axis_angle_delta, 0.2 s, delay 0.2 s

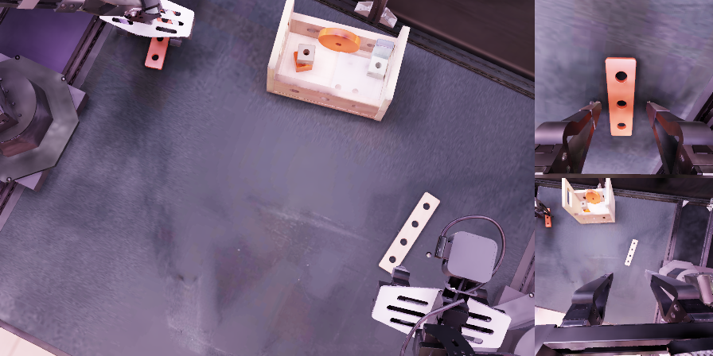R 15 -215 299, 49 17 -85, 21 -97 -7, 57. L 243 325 13, 19 3 -98, -22 97 -1, 54. Camera -109 -52 1212, 16 8 -98, 43 -91 0

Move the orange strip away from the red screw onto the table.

left position: 0.0 0.0 0.0; rotation: -0.21 -0.77 0.60 0.2; gripper: 5.1
